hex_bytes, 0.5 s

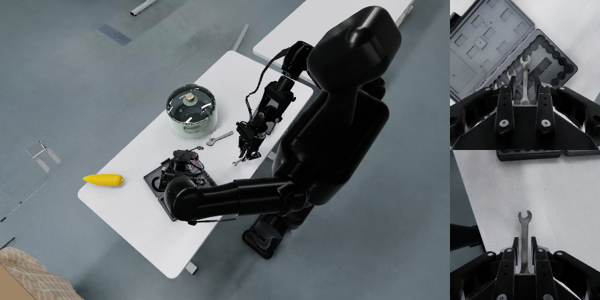R 70 1056 577, -35 91 -22, -55 -1 84, 20. L -156 1026 440, 4 96 28, 99 1 -14, 32. Camera 1113, -1 86 50, 100 1 0

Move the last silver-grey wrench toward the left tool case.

7647EE99980B7F27FC9D585485F8047EA7FF8456E5
